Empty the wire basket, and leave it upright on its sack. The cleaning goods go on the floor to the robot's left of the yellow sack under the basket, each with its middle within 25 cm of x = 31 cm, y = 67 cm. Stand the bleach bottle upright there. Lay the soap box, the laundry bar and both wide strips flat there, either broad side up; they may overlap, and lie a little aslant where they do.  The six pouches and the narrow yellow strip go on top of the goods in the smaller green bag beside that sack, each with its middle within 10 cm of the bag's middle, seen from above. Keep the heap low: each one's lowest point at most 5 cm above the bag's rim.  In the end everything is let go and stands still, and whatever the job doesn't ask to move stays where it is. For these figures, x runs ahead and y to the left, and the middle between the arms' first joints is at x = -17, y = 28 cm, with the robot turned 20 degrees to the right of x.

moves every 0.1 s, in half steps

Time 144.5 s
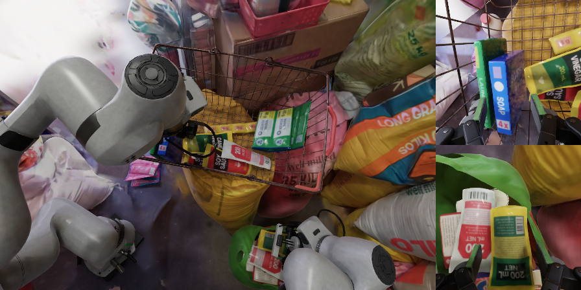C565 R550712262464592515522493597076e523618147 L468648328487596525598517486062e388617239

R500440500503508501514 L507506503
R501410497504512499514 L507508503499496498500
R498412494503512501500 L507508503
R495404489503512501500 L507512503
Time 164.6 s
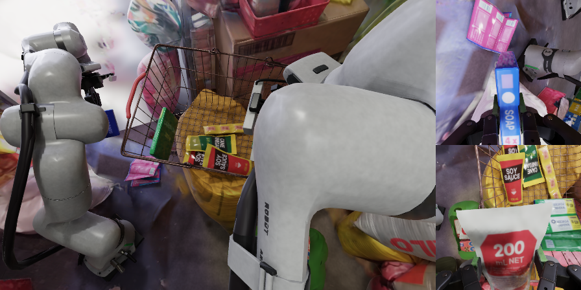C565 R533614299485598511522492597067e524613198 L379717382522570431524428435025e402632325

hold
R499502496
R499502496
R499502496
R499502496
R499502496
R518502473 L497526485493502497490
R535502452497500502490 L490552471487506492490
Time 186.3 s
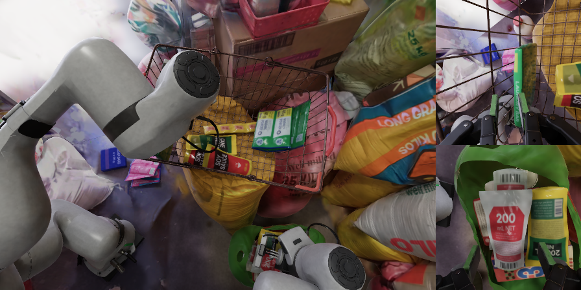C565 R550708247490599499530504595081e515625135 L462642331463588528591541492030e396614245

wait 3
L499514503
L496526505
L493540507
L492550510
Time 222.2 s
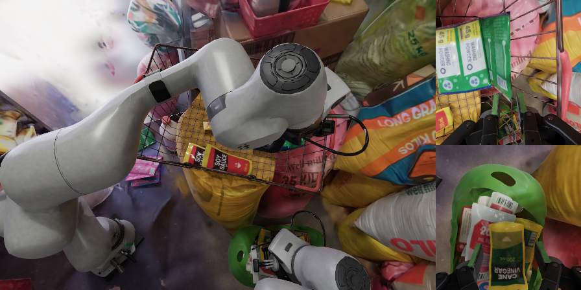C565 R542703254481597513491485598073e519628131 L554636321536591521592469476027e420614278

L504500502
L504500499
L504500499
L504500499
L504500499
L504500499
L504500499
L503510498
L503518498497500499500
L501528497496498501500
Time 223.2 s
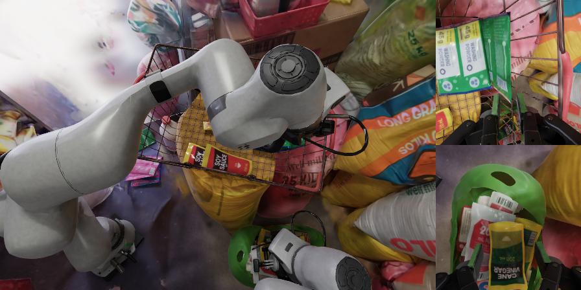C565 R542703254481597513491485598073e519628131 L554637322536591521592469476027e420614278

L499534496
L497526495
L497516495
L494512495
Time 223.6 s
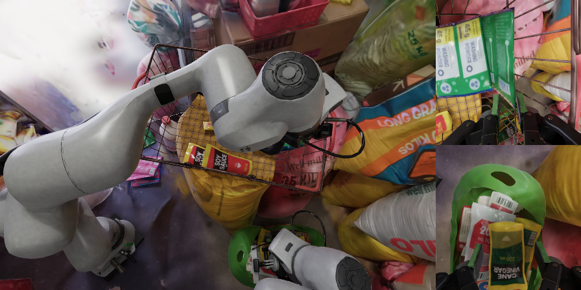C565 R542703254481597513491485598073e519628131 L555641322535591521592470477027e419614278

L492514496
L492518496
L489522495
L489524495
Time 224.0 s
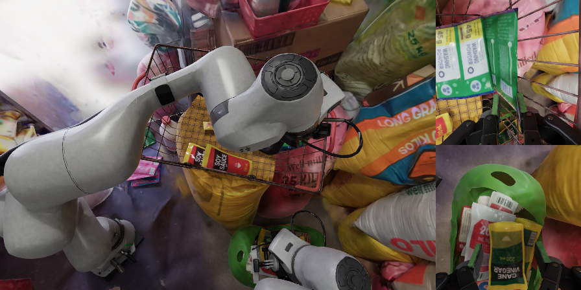C565 R542703254481597513491485598073e519628131 L555642323535591522592470477026e419614278

L488526493
L489520491
L489520491494498499500
L483520492493498500500
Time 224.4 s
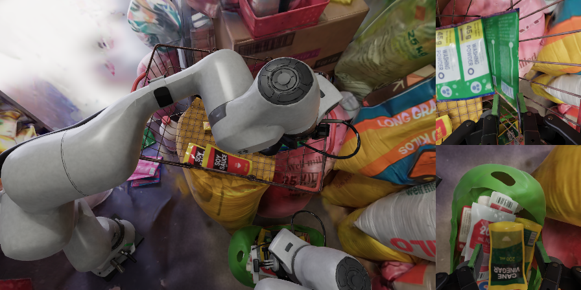C565 R542703254481597513491485598073e519628131 L555643323536590522592469477026e418613277

L476518492493498500500
L469518494493498500500
L462518494494500502500
L456516496492500503500
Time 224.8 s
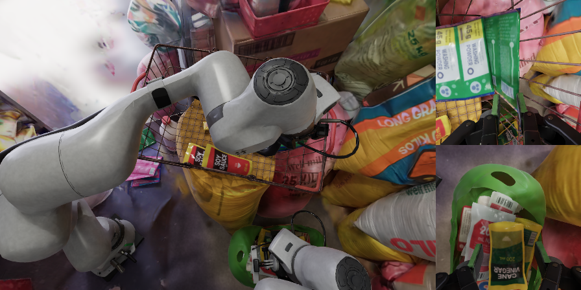C565 R542703254481597513491485598073e519628131 L554643323538590522592467477027e417613276

L450516498493500505500
L447516500495500506500
L445516501496500505500
L454514500496502505500
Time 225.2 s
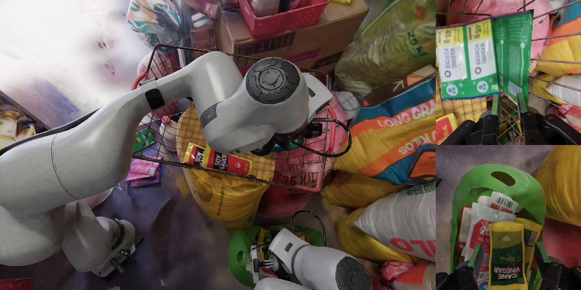C565 R542703254481597513491485598073e519628131 L550644324536590522592468478027e415612275

L464508493495502503500
L474480486494502502500
L480456482494502502500
L493452486496512508512
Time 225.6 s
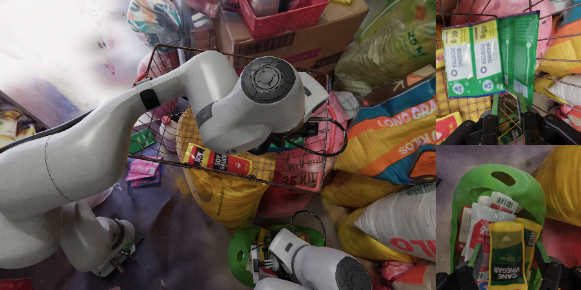C565 R542703254481597513491485598073e519628131 L548642324536591523593469478027e414612274

L509450492496520515512
L521466495497522517510
L534484501497522517500
L540500509496518515500
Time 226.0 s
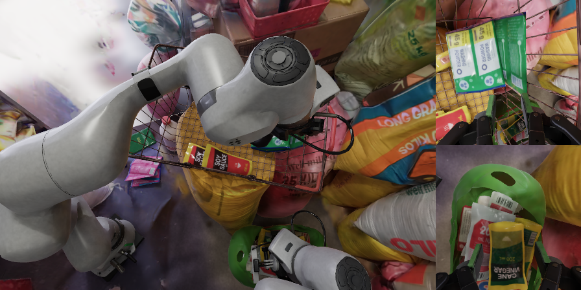C565 R542703254481597513491485598073e519628131 L548637323532593521592475470038e418613277

L538504510496518515500
L534502511497516514500
L524496508498514511500
L517494503497510507500
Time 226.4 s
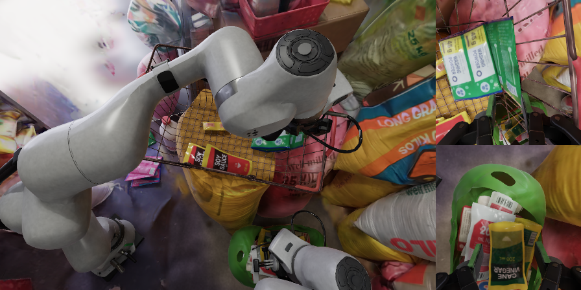C565 R542703254481597513491485598073e519628131 L552639325528594518592480465038e425616282

L510492500498506504500
L504492499498506504500
L501492497498504504500
L501494497498504504500
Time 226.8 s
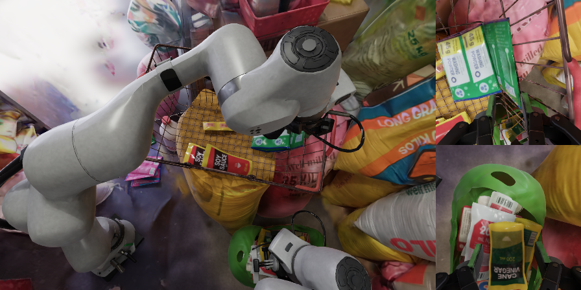C565 R542703254481597513491485598073e519628131 L553638325527595518591481464038e426617283

L503494501
L504496502
L502498503
hold
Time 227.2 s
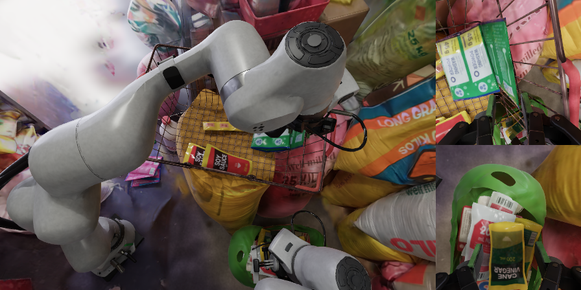C565 R542703254481597513491485598073e519628131 L553638325527595517591481463038e428618284

hold
hold
hold
hold
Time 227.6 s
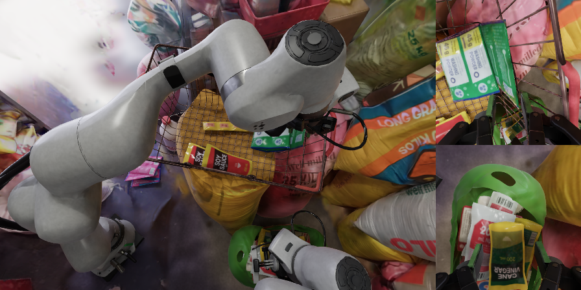C565 R542703254481597513491485598073e519628131 L554637325527595516591481463038e428618284

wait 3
L497506495493502490500
L498510489485502479500
L497516485476504468500
L490520482471502461500
L490524478470500460500
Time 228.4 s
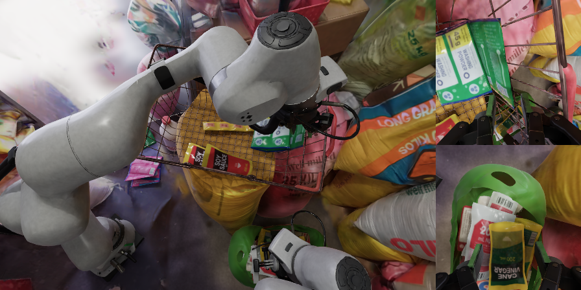C565 R542703254481597513491485598073e519628131 L555638324539592505586465463038e422615282

L488526475469500458500
L485526471470498460500
L485528474470498460500
L485524479477496470500
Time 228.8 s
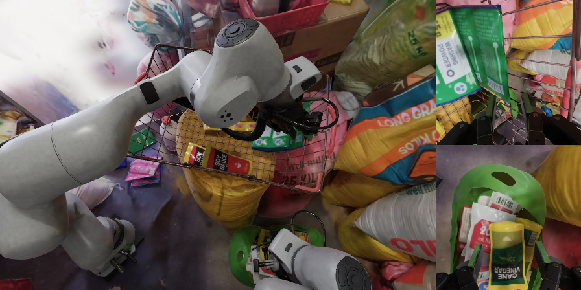C565 R542703254481597513491485598073e519628131 L555640321555583491577445467038e413612276

L485524481477496470500
L486520483476496468500
L487516487479496473500
L486514493485494481500
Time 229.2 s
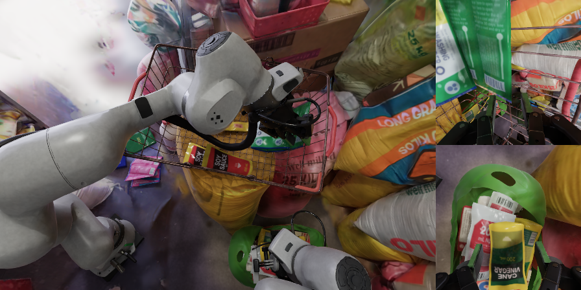C565 R542703254481597513491485598073e519628131 L555643319564574482569434472038e409611273

L487506495492492488500
L489500498494492492500
L490496500494494492500
L489496502494494492500
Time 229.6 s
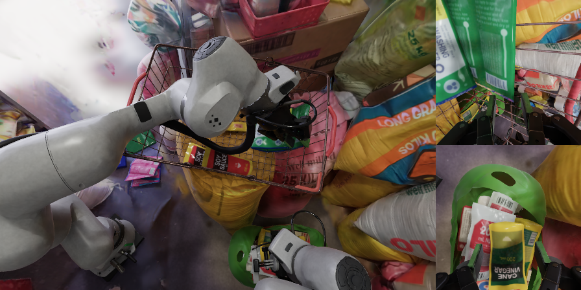C565 R542703254481597513491485598073e519628131 L555643319566573481568432473038e408611272

L489496502495494493500
L489498502498496497500
L493500500
hold
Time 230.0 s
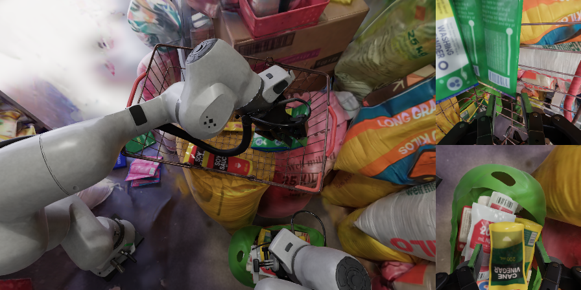C565 R542703254481597513491485598073e519628131 L553643319568571482567430476038e406611271

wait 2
L504500502
L504500502
L504500502
L504500502
L504500502
L504500502
L504500502
L510504500
L517508500
L517508500
L517506500
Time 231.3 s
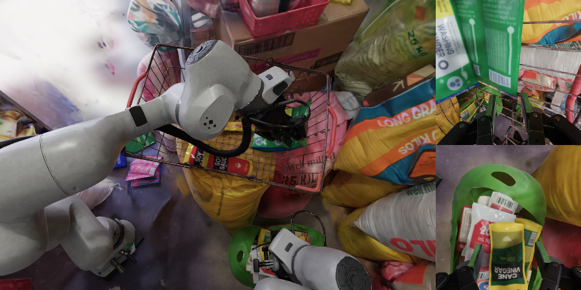C565 R542703254481597513491485598073e519628131 L553644319568571482567430476038e406611271

L514510503
L512512504
L509516503
L508520504
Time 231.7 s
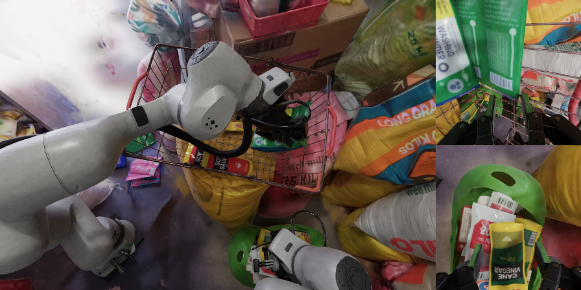C565 R542703254481597513491485598073e519628131 L554645319568571482567430476038e406611271

L507518503
L506512501
L498508501
L489508502
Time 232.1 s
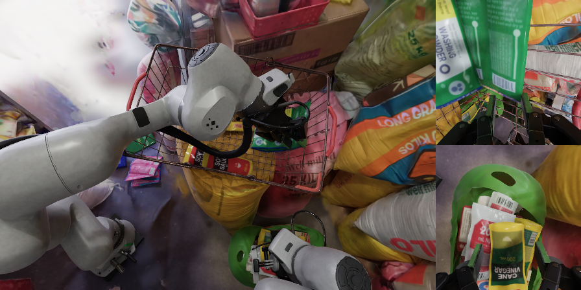C565 R542703254481597513491485598073e519628131 L554646319568571482567430476038e407611271

L480506506506498508500
L471506507510496515500
L463504510519494528500
L457504515524492539500
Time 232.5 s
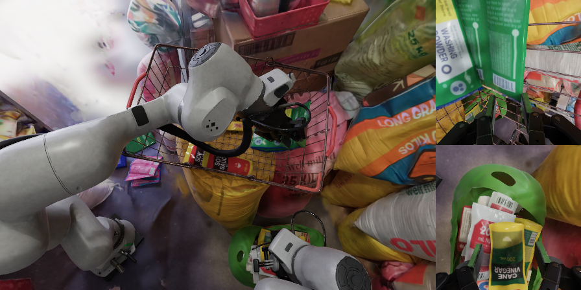C565 R542703254481597513491485598073e519628131 L553646319565575485570434472038e407611271

L460504520529488546500
L466506525531488549500
L480508531531486549500
L496504534532488546500
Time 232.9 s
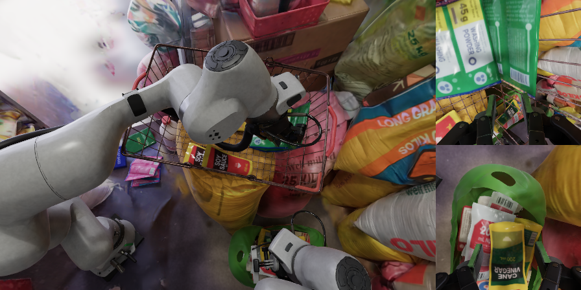C565 R542703254481597513491485598073e519628131 L547647320547589501583456466038e408611271

L510502539529488543500
L517502542528488541500
L518500536521488531500
L517496529512490518500
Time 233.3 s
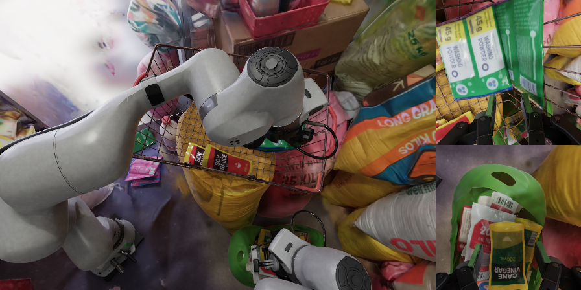C565 R542703254481597513491485598073e519628131 L547649323530595513590477463038e416613276

L513494523507492510500
L505492521505492507500
L501490519505490504500
L500488517505492504500
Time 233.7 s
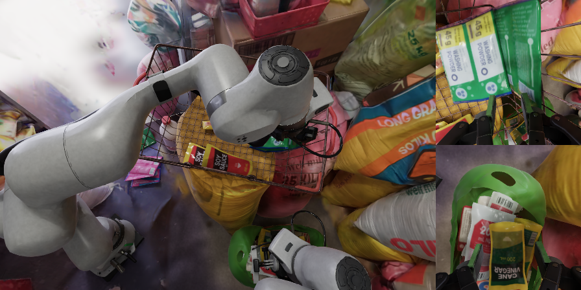C565 R542703254481597513491485598073e519628131 L548648325527595515591479465038e419614279

L501492512504494502500
L503496508
L503500505
L502502503
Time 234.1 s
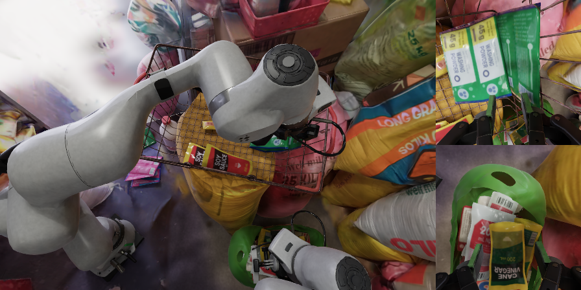C565 R542703254481597513491485598073e519628131 L548647326526595517592480466038e420614279

hold
hold
hold
hold
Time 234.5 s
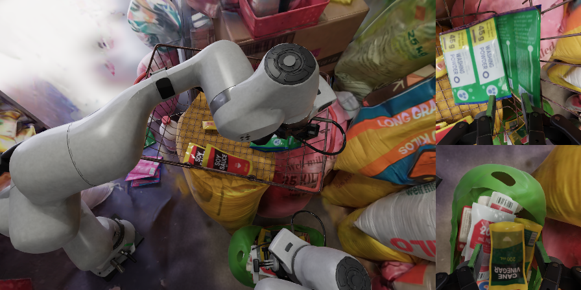C565 R542703254481597513491485598073e519628131 L549648326526595516592480466038e420614280

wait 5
L497492492492502488500
L498484487483504478500
L500478478475506466500
L497478478473506460500
L494486480475506459500
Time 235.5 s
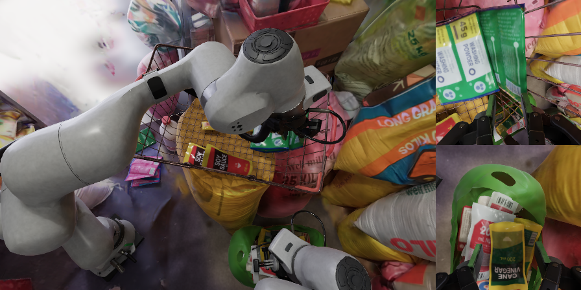C565 R542703254481597513491485598073e519628131 L552644323540592503587463468038e417613278

L491492480475506459500
L492498481474504458500
L494502485474504458500
L498506489476502458500
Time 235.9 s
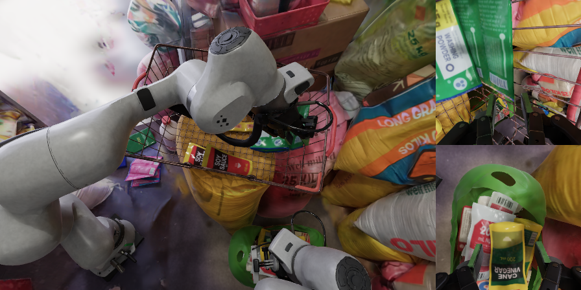C565 R542703254481597513491485598073e519628131 L554642320557581488576442471038e411612274

L499506491479502461500
L499510496485500471500
L502510496492498481500
L502510496497496488500
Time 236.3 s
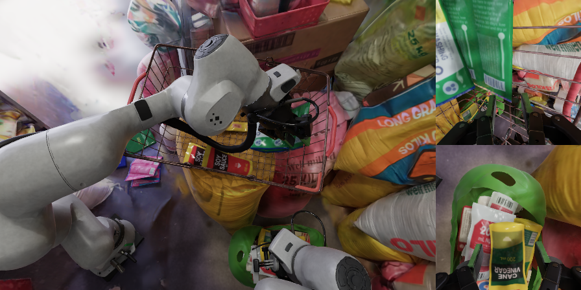C565 R542703254481597513491485598073e519628131 L555643319565574482569433474038e409611273

L502508496497496492500
L502508496497498492500
L501512497497498492500
L501516497497498492500
L499520498497498492500
L498526501497498492500
L498530501497498492500
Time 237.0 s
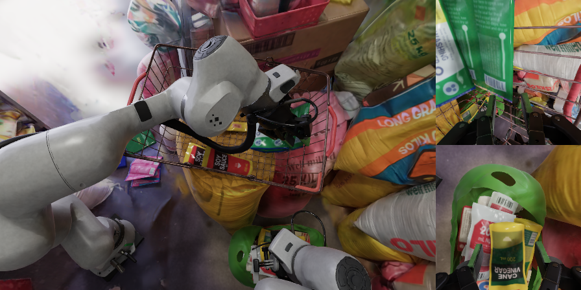C565 R542703254481597513491485598073e519628131 L555644319566573482569432474038e408611272

L498532501497498492500
L497528499497498492500
L499524498497498492500
L499520496497498492500
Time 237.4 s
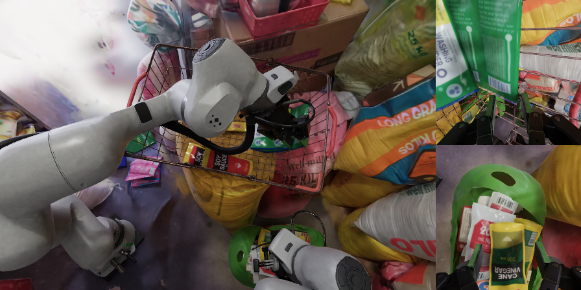C565 R542703254481597513491485598073e519628131 L555645320566573482568432474038e408611272

L499518496498496494500
L499516496498496494500
L499516496497498495500
L499516496497498495500
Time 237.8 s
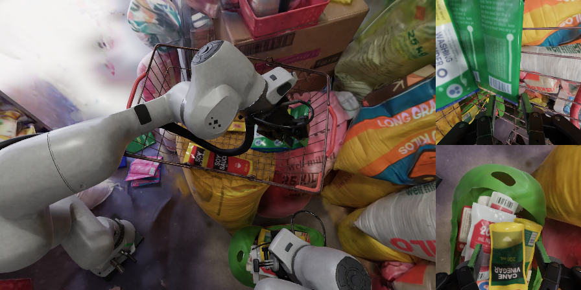C565 R542703254481597513491485598073e519628131 L555646320567572483568431475038e408611272

L499514496
L501512497
L501512497
L501510497
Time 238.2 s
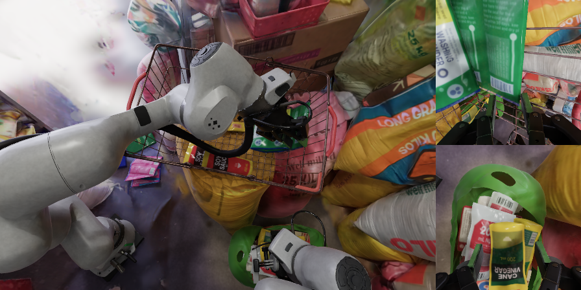C565 R542703254481597513491485598073e519628131 L555646320568572482567430476038e407611271

L501508497
L501508497
L501506497
L501506497
L502506496
L502506496
L502506496
L502506496
L502506496
L502506496
L502506496
L502506496
L494508499501500504500
L487510499504500509500
L481510501507498517500
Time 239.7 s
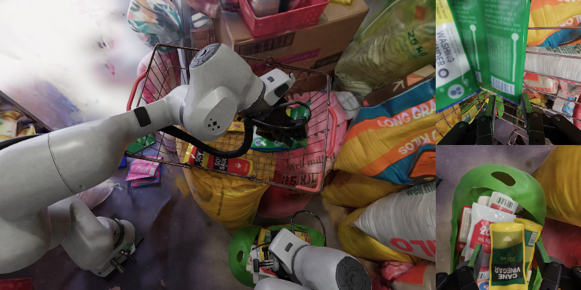C565 R542703254481597513491485598073e519628131 L554647320567572483568431475038e407611271

L473512504511496527500
L467512508516494535500
L460512513519494543500
L463512520522492546500
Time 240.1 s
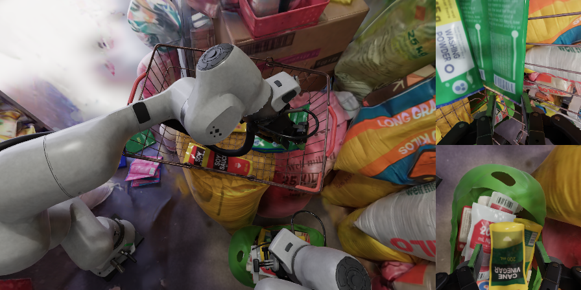C565 R542703254481597513491485598073e519628131 L552647318558581490576442470038e408611271

L468512531524490546500
L478512542529488546500
L484510552530488545500
L491510557529488543500
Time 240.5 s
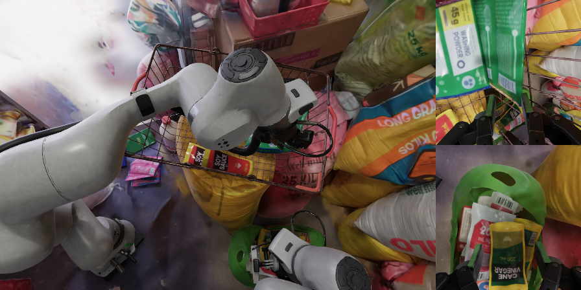C565 R542703254481597513491485598073e519628131 L549648318542590504585462464038e411612272

L492512563525486541500
L493510565521486534500
L492508563514486524500
L491506557508488516500
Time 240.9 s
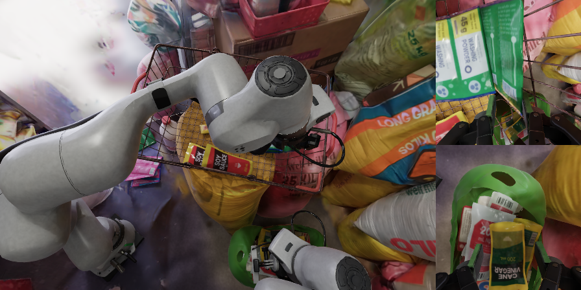C565 R542703254481597513491485598073e519628131 L550649320531594513590476462038e417613277

L489500551505488511500
L484496545504488509500
L485494542506488508500
L485492542505490507500
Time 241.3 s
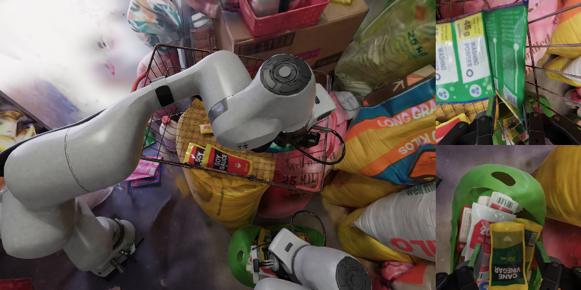C565 R542703254481597513491485598073e519628131 L549650322528595515591479464038e418614278

L489494537503492505500
L495496528502494503500
L496498519
L498500508
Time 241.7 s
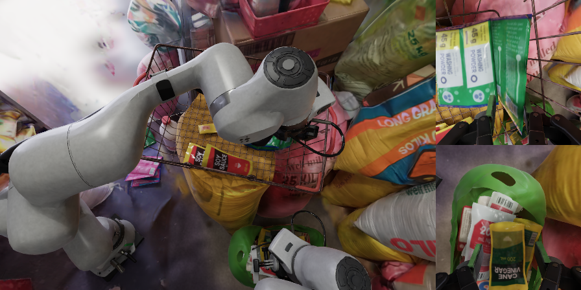C565 R542703254481597513491485598073e519628131 L548649326526595517592481466038e420614279

hold
hold
hold
hold
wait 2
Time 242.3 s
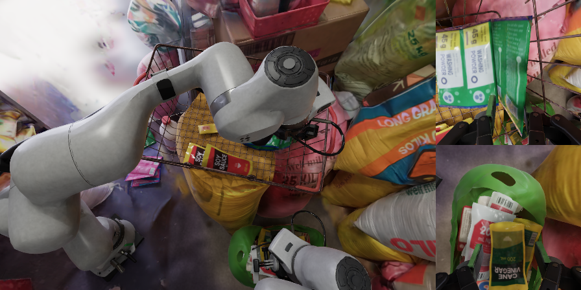C565 R542703254481597513491485598073e519628131 L548649326526595517592481467038e420614280

hold
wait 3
L501500497500500500462
L502498496500500500462
L491474487500500500464
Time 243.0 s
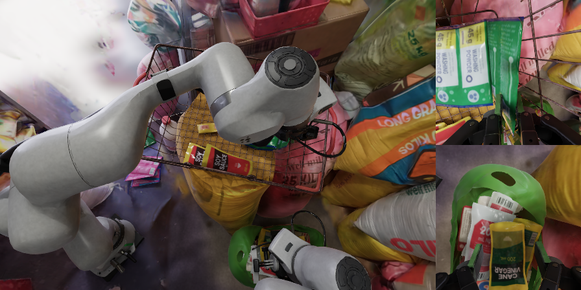C565 R542703254481597513491485598073e519628131 L549648325526595517592481466018e420614279

L476452482500498500480
L461432475500498500485
L451418468502498499487
L448408463502498496491
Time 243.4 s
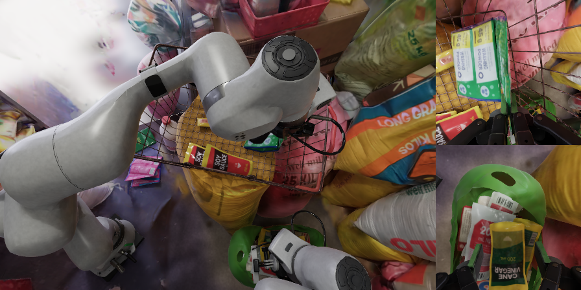C565 R542703254481597513491485598073e519628131 L544641324524595518593483467006e418614278

L463426467501498494494
R495456506502500499481 L448414466504498495500
R489410512504500495481 L432398464504498495500
R484368516505500494481 L411380461505496494500
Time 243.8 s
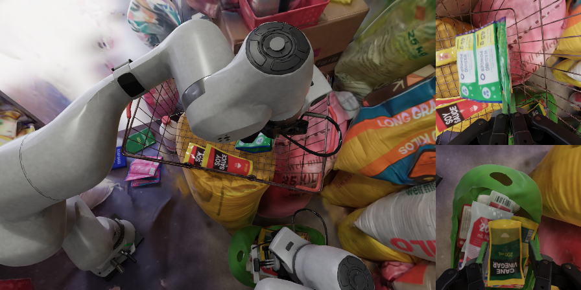C565 R542697255483598514490484598056e519628131 L535631321522595521594485469004e414612274

R478346517505502494500 L398366461509494492497
R472340516507502495500 L389364462510494493497
R473342514507502495500 L385368462510494493497
R474344515505502497500 L384374468510494493497
